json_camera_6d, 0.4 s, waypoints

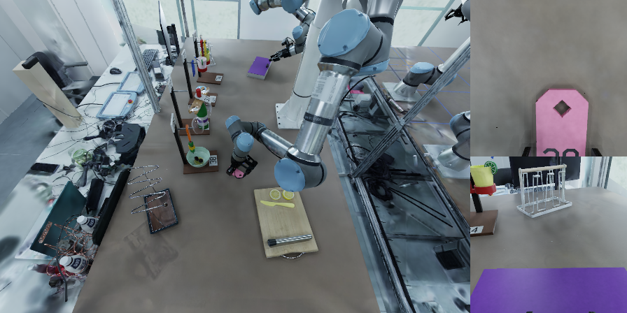R 304 -833 1712, -82 7 57, 33 -76 56, 54. L -10 78 1162, -19 48 86, -59 65 -49, 60. Camera 996, 2 -59 -80
{"right": {"position": [0.304, -0.833, 1.712], "rotation": [-0.470, -0.652, -0.595, 0.334, -0.755, 0.564], "gripper": 0.054}, "left": {"position": [-0.010, 0.078, 1.162], "rotation": [0.788, 0.594, -0.161, -0.587, 0.646, -0.488], "gripper": 0.060}}

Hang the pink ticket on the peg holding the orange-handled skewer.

{"right": {"position": [0.304, -0.833, 1.712], "rotation": [-0.470, -0.652, -0.595, 0.334, -0.755, 0.564], "gripper": 0.054}, "left": {"position": [-0.010, 0.078, 1.163], "rotation": [0.793, 0.589, -0.157, -0.580, 0.650, -0.491], "gripper": 0.021}}
